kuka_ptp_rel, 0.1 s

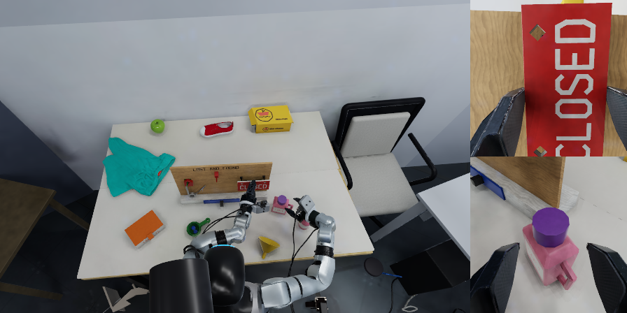R joints -27 -64 -2 24 38 17 62, 346 -277 125, 67 61 -42, 67 -74 1, 56. L joints -79 1 -66 21 28 59 -3, 414 -120 175, 92 -36 -13, -15 -1 -99, 63. Camera -82 -23 1177, 55 -2 -84, -5 -100 -1

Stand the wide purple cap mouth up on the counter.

R: GRIP(55.2)
L: PTP_REL {A1 -0.10, A2 -0.18, A3 0.25, A4 1.12, A5 -0.24, A6 -0.99, A7 0.35}
L: GRIP(52.2)
